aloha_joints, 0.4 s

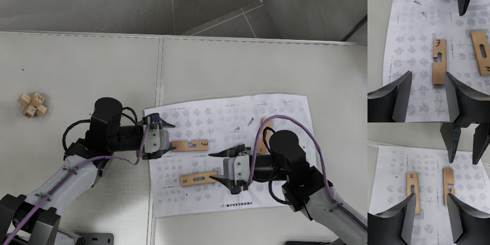R joints 33 84 28 24 -54 -38, 204 -26 88, -3 95 -31, 98 9 17, 47. L joints -20 92 33 19 56 40, 272 77 65, 13 -93 -36, -99 -10 -8, 48. Camera 146 42 1028, 17 1 -99, 4 -100 0
[-0.346, 1.606, 0.578, 0.337, 0.977, 0.692, 0.55, 0.581, 1.471, 0.492, 0.418, -0.940, -0.656, 0.54]

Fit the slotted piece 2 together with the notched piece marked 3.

[-0.356, 1.598, 0.566, 0.384, 1.005, 0.702, 0.55, 0.594, 1.540, 0.495, 0.423, -1.000, -0.687, 0.55]
